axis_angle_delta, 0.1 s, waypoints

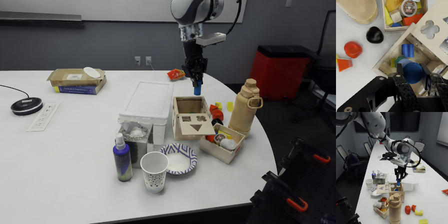R 604 -98 233, -32 1 -95, -1 100 1, 30. Camera 166 518 592, 58 -59 -56, -70 -71 3

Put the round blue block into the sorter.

position: 2.1 2.9 -1.0; rotation: -0.15 0.97 -0.21 1.7; gripper: 0.0
